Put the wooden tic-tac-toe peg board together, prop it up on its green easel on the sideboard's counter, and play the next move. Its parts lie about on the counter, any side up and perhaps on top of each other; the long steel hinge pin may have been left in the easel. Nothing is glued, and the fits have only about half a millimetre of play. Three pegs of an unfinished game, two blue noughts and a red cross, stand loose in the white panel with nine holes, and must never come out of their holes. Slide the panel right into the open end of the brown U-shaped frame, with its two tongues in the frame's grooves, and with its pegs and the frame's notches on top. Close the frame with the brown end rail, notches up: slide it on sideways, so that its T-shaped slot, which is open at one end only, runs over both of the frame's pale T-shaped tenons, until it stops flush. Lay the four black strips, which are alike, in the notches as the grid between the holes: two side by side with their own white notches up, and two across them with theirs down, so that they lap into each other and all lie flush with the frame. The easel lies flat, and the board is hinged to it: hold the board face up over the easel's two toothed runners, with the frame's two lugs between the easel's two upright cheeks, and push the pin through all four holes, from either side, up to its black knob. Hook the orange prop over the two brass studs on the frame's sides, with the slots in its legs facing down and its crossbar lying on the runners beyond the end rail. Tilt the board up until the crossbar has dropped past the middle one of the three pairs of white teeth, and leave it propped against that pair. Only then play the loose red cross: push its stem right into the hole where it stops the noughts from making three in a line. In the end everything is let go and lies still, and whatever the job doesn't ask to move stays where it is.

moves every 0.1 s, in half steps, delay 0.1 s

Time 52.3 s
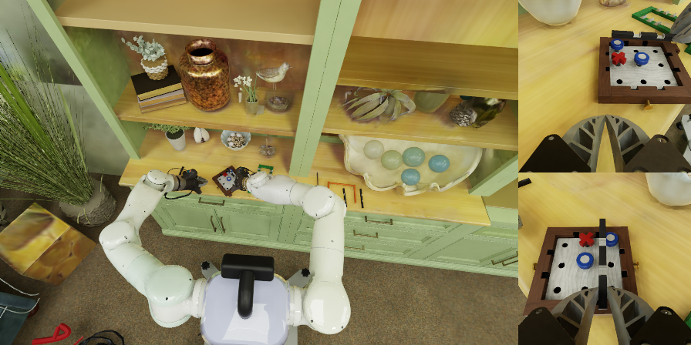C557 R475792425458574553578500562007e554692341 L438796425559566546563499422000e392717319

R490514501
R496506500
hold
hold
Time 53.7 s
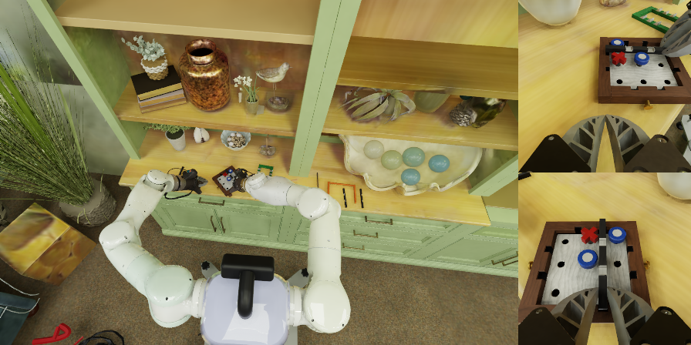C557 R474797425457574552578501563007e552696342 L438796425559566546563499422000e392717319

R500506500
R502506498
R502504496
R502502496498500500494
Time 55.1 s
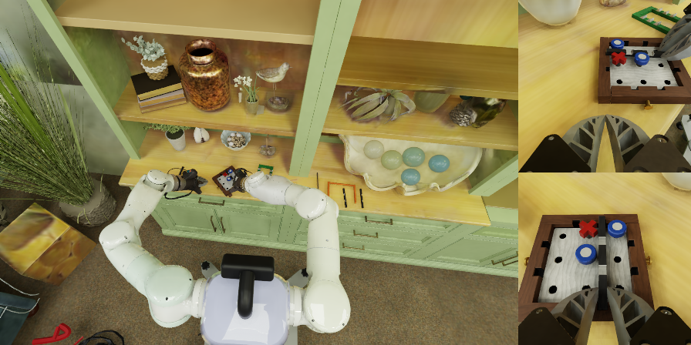C557 R475798425459576549578502562007e550696342 L439796425559566546563499422000e392717319

R498480500
R498476502
R498474502
R496472502498502500494
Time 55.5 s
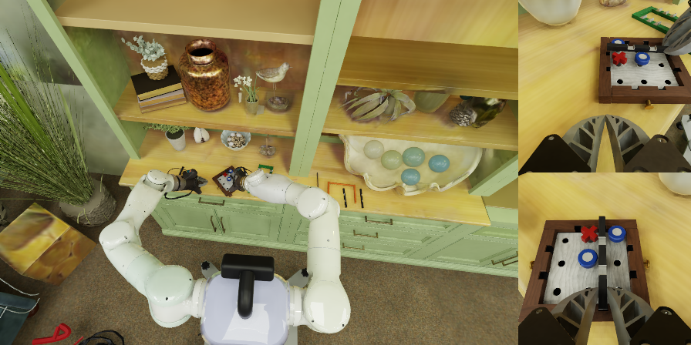C557 R474795425459577549578502562007e551694342 L439796425559566546563499422000e392717319

R496486502
R496498502
R498506500
hold
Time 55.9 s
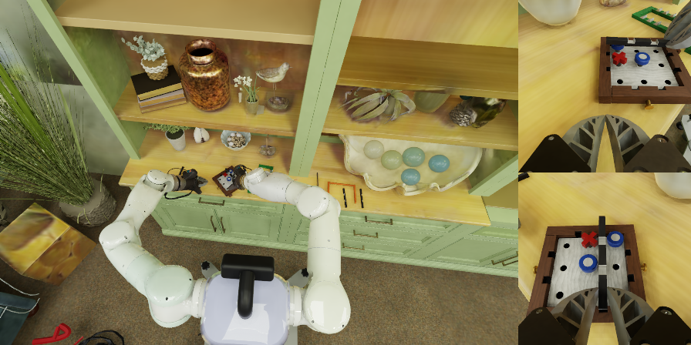C557 R474794425459577549579503561007e551693342 L439796425559566546563499422000e392717319

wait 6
R500504500
R500506502
R502510500
R502510500
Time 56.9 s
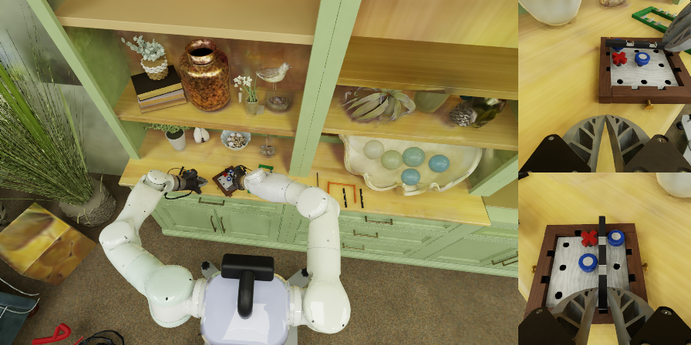C557 R474795425459577549579502562007e551694342 L439796425559566546563499422000e392717319

R502510500
R500510500
R500508500
R500508498
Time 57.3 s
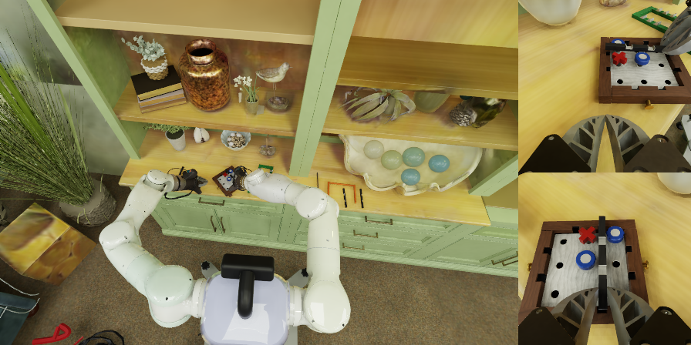C557 R474796425459577549579502562007e550695342 L439796425559566546563499422000e392717319

R500508500
R502508498
R504506496
R504504496500500498494
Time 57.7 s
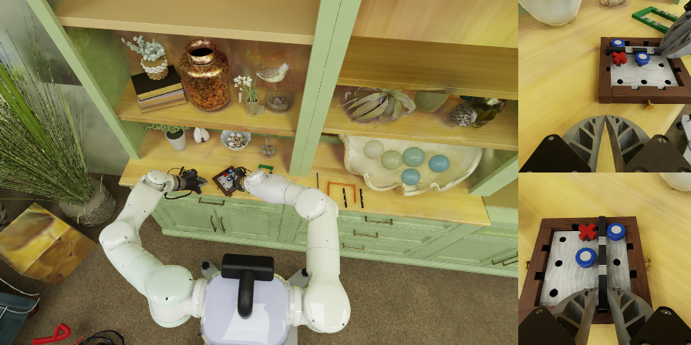C557 R474797425459577549579502562007e550696342 L439796425559566546563499422000e392717319

R504504498498500496494
R502502498496500494494
R500502500494500494494
hold
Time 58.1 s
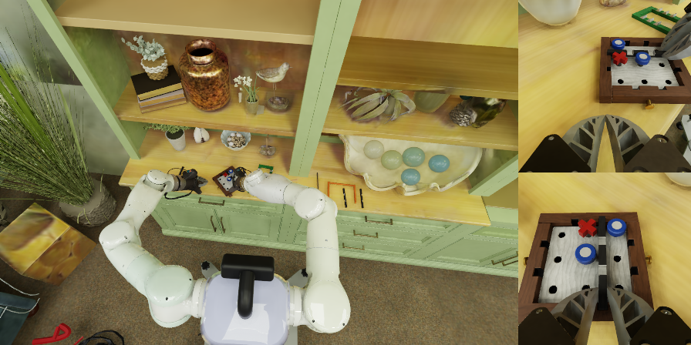C557 R475798425462580547578501562007e549696342 L439796425559566546563499422000e392717319

hold
hold
hold
R502500498500500500514
